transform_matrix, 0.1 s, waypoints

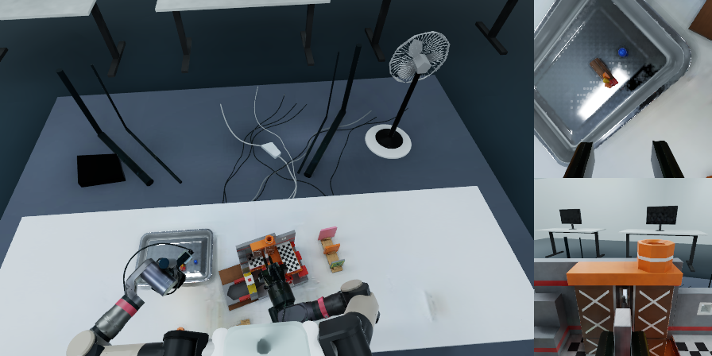R 369 -31 173, 96 27 -3, 27 -96 0, 11. L 346 344 169, 35 0 -94, -66 -71 -25, 46. Camera -96 -14 1426, 57 -3 -82, -8 -100 -2
right matrix: 0.026 0.273 0.962 0.369 0.007 -0.962 0.273 -0.031 1.000 0.000 -0.026 0.173; gripper: 0.011
left matrix: 0.665 -0.660 0.348 0.346 -0.705 -0.709 0.004 0.344 0.244 -0.248 -0.937 0.169; gripper: 0.046

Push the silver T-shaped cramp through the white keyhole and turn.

right matrix: 0.023 0.273 0.962 0.374 0.006 -0.962 0.273 -0.030 1.000 0.000 -0.023 0.173; gripper: 0.000
left matrix: 0.665 -0.662 0.346 0.346 -0.705 -0.709 0.001 0.345 0.244 -0.245 -0.938 0.169
